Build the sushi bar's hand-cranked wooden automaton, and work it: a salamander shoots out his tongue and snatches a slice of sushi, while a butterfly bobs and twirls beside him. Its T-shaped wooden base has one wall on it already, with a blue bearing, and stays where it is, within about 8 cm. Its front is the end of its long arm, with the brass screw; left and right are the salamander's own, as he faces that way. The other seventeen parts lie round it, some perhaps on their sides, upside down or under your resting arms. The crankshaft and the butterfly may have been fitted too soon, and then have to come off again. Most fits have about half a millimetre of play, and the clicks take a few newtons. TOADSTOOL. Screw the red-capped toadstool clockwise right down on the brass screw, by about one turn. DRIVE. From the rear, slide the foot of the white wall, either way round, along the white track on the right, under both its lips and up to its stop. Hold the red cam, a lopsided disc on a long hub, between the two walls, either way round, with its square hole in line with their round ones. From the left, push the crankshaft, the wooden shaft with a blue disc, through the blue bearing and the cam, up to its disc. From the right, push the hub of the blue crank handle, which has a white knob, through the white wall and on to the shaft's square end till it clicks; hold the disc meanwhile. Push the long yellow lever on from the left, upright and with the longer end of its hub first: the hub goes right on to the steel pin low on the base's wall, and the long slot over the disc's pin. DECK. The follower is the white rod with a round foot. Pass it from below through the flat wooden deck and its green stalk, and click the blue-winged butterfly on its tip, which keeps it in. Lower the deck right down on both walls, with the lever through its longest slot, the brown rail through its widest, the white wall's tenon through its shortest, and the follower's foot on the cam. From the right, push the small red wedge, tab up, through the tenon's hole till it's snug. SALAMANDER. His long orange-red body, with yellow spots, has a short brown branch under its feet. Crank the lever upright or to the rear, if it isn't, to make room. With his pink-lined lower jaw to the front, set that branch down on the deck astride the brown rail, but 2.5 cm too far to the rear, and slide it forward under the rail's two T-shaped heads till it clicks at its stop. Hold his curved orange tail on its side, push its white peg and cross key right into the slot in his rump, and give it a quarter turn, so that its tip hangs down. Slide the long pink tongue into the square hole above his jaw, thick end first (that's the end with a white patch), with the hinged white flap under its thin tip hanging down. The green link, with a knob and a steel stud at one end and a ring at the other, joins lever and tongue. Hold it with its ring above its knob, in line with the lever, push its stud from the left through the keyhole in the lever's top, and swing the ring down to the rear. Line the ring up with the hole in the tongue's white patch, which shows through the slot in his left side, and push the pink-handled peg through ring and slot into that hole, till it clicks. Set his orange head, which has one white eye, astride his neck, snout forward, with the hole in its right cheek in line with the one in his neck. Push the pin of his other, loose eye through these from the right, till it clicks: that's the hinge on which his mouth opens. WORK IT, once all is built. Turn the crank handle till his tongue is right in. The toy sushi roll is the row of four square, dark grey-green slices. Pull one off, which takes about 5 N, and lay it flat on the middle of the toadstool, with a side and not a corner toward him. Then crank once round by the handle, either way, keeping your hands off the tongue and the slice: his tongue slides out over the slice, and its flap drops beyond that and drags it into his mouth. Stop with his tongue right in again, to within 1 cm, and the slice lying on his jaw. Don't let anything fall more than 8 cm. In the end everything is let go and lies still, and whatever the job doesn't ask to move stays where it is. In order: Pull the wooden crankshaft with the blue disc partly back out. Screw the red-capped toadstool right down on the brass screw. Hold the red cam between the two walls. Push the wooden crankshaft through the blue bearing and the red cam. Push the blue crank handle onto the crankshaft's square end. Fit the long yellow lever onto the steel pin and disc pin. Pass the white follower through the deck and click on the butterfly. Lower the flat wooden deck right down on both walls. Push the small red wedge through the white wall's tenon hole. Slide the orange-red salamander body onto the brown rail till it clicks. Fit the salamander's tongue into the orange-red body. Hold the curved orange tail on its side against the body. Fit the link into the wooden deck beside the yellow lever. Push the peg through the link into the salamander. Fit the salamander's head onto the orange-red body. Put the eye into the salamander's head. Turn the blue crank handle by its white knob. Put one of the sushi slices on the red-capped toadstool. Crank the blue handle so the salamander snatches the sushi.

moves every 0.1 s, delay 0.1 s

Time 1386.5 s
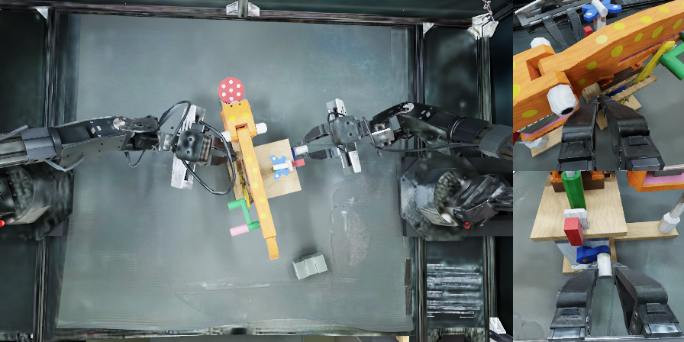C585 R535689270418552477476504597014 L503678265586550487483504402000

L494512499501500503500
R500499498 L494511499501500503500
L494512498500500503500
L493512498500501504500
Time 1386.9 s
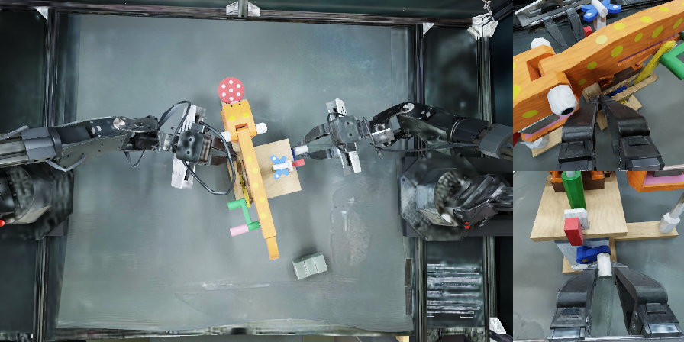C585 R535689270418552477476504597014 L503678265586550487483504402000

L493511498500501503500
L494511498501501503500
L494511498501501503500
L494511498501501503500
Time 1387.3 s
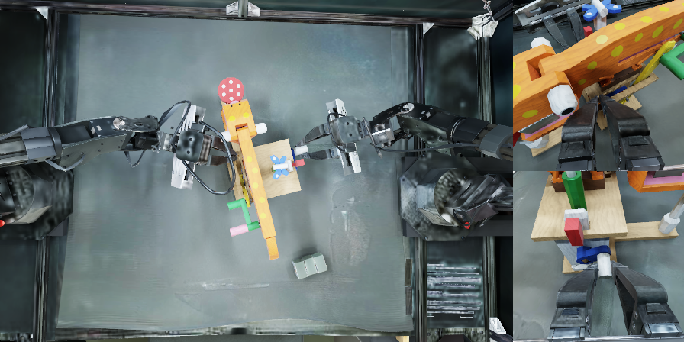C585 R535689270418552477475504597014 L503678265586550487483504402000

L494511498500500503500
R500500500 L494511498500500503500
R500500500500500500523 L495509499
R500500500500500500523 L497506499500500502500
R507497503500500500517 L498502500500500501500
R515496508 L499498500500500500500
R521495509 L494493501
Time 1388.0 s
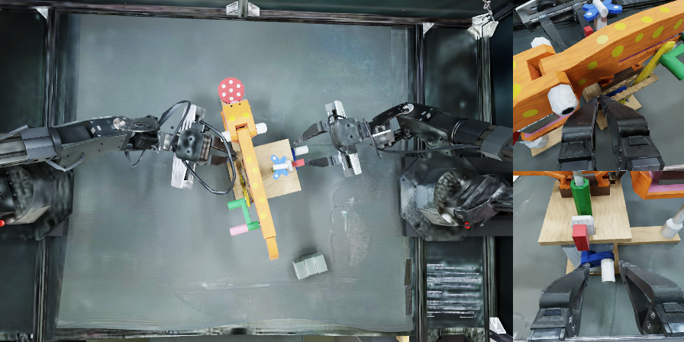C585 R535686269417550475473503596036 L503678265585550487483503401000

R524495509500502498500 L489489502
R526491508500502497500 L478483503501501500520
R528487508500502497500 L470477503501501499520
R524490507500502497500 L471481503501501498534
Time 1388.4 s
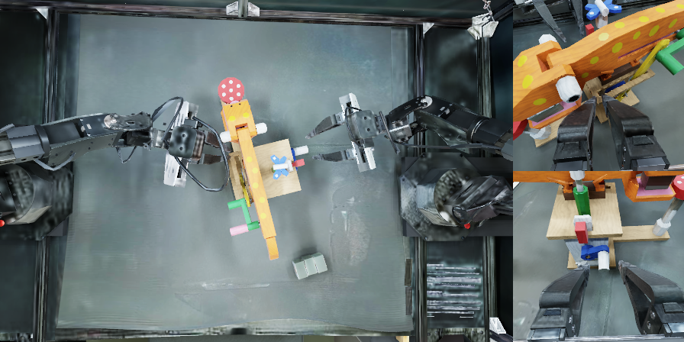C585 R542681271417550476474503596036 L497675267585552487484503401018

R519495506 L478486501501501498522
R514500504 L483491499501501499511
R512502504 L487492498
R510502505 L489493498
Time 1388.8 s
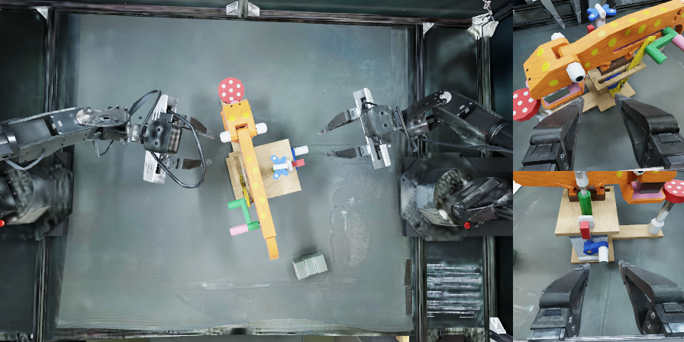C585 R546677272417551476473503596036 L491671268585551488483504401039

R509502505 L490494499
R509502506 L490495499
R509502505 L490494499
R508502506 L491495498
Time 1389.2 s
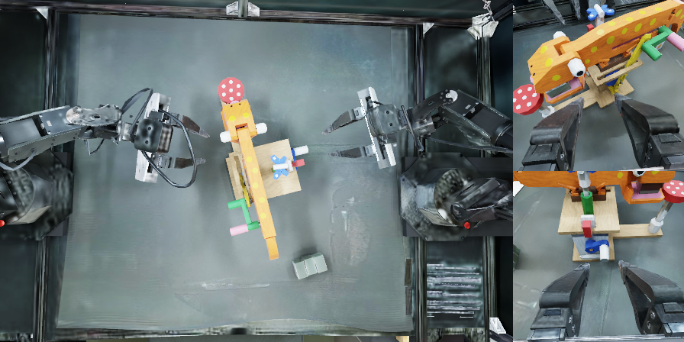C585 R548676272418551476473503596036 L488670268585551488483504401039

R506504506 L494497498
R505505506 L496498498
R504505505 L497499497
R504505505 L498498498
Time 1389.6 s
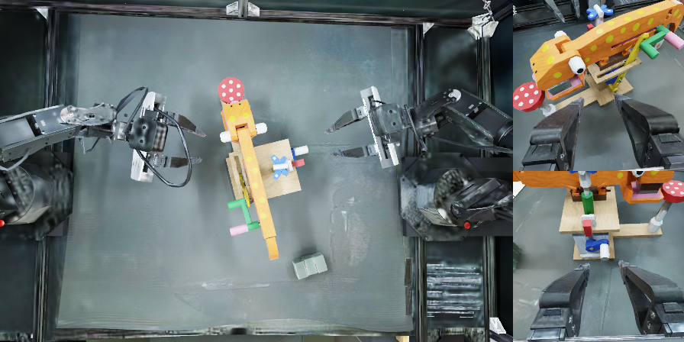C585 R548675272418551475473503596036 L487669269585551488483505402039

R504505506 L498498497
R503505504 L498497497
R502504502 L499499498
R502504500 L499501498
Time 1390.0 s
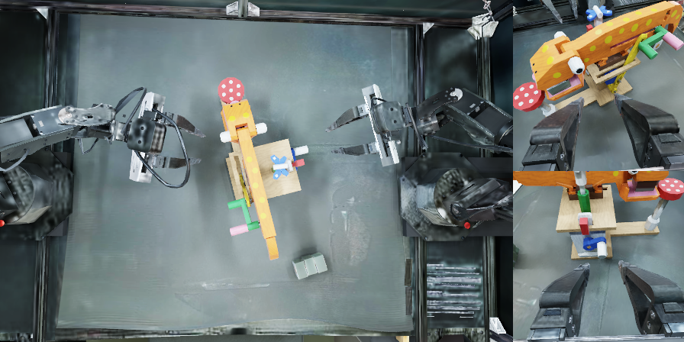C585 R549676274418552477475503597036 L486669268585551488483505402039

R501503500
R501502500
hold
hold
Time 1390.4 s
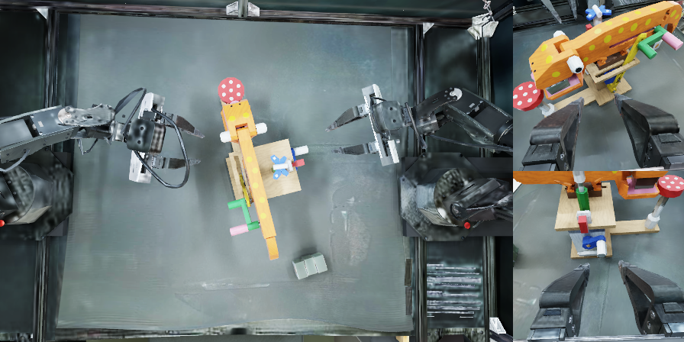C585 R549676274418552477475504597036 L486669268585551487483504402039

hold
hold
hold
hold
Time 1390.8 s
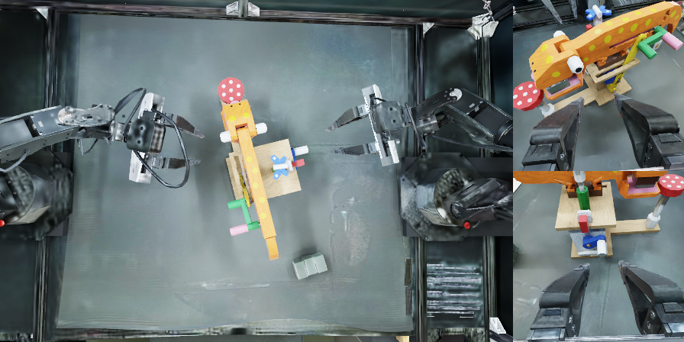C585 R549677274418552477475504597036 L486669268585550487483504401039

hold
hold
hold
hold
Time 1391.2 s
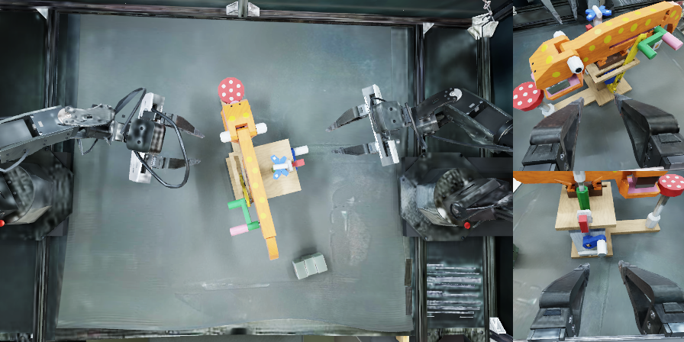C585 R549677274418552477475504597036 L486669268585550487483504402039

hold
hold
hold
hold
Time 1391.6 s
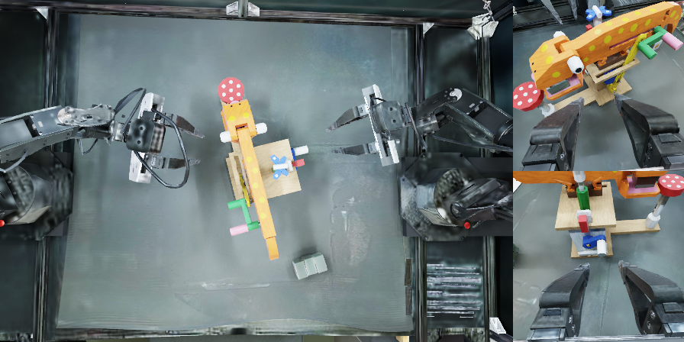C585 R549677274418552477475504597036 L486669268585550488483504402039

done
